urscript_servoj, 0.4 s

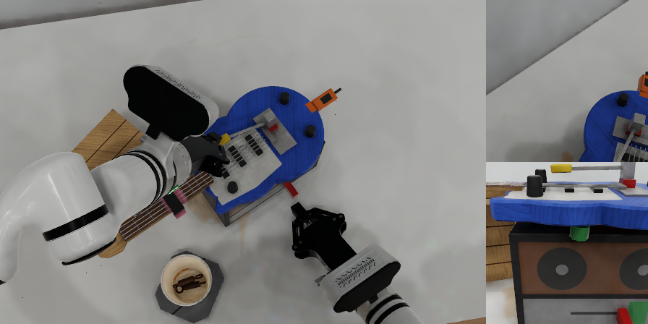R joints 17 104 -16 75 113 71 135, 305 -116 47, 85 32 -42, 36 -93 1, 0. L joints -59 -87 134 103 -50 -59 -35, 390 -9 202, 38 -43 -82, -74 -67 0, 0. Camera 109 15 1037, 28 -6 -96, -22 -97 0
servoj([0.2947, 1.8115, -0.2715, 1.3098, 1.9795, 1.2442, 2.3606]) # right
rq_move(255) # right
servoj([-1.0269, -1.5253, 2.3381, 1.8004, -0.8678, -1.0382, -0.6183]) # left
rq_move(255) # left

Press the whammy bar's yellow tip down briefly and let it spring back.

servoj([0.2939, 1.8134, -0.2734, 1.3130, 1.9743, 1.2412, 2.3589]) # right
servoj([-1.0800, -1.5747, 2.3348, 1.7268, -0.8641, -1.0426, -0.6260]) # left
